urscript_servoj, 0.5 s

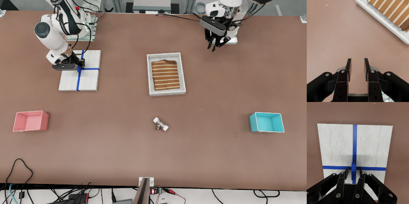R joints -14 -2 28 -168 7 163 5, 311 -459 34, -5 0 -100, 3 -100 0, 42. L joints -36 -42 0 -167 11 137 2, 300 331 243, 25 -1 -97, -71 -68 -18, 26. Camera 837 30 933, -31 0 -95, -2 100 0
servoj([-0.2494, -0.0389, 0.4813, -2.9254, 0.1147, 2.8504, 0.0840]) # right
rq_move(135) # right
servoj([-0.6342, -0.7336, -0.0029, -2.9103, 0.1962, 2.3870, 0.0428]) # left
rq_move(179) # left

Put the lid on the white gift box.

servoj([-0.6393, -0.7169, 0.0151, -2.9140, 0.1509, 2.3474, 0.0702]) # left
rq_move(181) # left
